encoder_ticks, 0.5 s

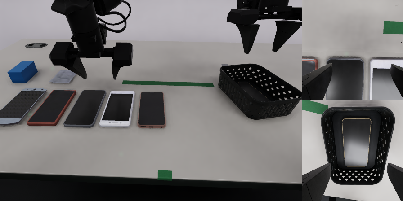R joints 9 122 95 -74 0 -2, 356 -259 138, -14 -3 -99, 22 -98 0, 79. L joints -31 107 61 -25 -9 -30, 338 156 62, 29 0 -96, 1 -100 0, 79. Camera -100 10 302, 81 1 -59, 2 -100 1
2156,3431,3131,1210,2052,2027,79,1690,3269,2744,1759,1951,1708,79

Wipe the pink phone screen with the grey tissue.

2156,3431,3131,1210,2052,2027,80,1841,3357,2892,1637,2020,1853,80
